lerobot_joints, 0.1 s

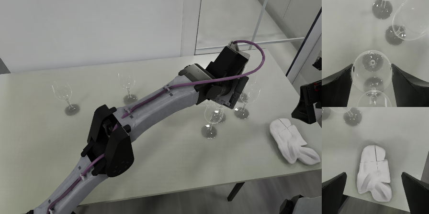R joints -36 76 64 -49 -37 -46, 286 -420 166, 66 26 -70, 34 -94 -2, 86. L joints -57 147 146 -41 -12 -13, 380 -209 125, 58 -48 -66, -63 -78 2, 56. Camera -109 5 711, 62 -1 -79, -5 -100 -2
{"right_j1.pos": -36.3, "right_j2.pos": 76.5, "right_j3.pos": 64.1, "right_j4.pos": -49.4, "right_j5.pos": -36.8, "right_j6.pos": -46.3, "right_grip.pos": 99, "left_j1.pos": -56.6, "left_j2.pos": 147.3, "left_j3.pos": 146.4, "left_j4.pos": -41.4, "left_j5.pos": -12.2, "left_j6.pos": -12.9, "left_grip.pos": 64}

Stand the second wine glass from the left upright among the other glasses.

{"right_j1.pos": -36.3, "right_j2.pos": 76.5, "right_j3.pos": 64.1, "right_j4.pos": -49.4, "right_j5.pos": -36.8, "right_j6.pos": -46.3, "right_grip.pos": 100, "left_j1.pos": -56.4, "left_j2.pos": 149.0, "left_j3.pos": 145.1, "left_j4.pos": -41.0, "left_j5.pos": -15.2, "left_j6.pos": -13.9, "left_grip.pos": 18}
